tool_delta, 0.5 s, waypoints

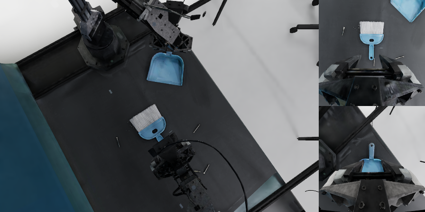R 47 691 372, 6 94 34, 99 -2 -12, 62. L 25 702 -31, -29 86 41, 82 0 57, 63. Camera 792, 0 98 18, 100 0 0

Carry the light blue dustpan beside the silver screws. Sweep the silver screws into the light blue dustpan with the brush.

R504500579501501506499 L489506585500499499499
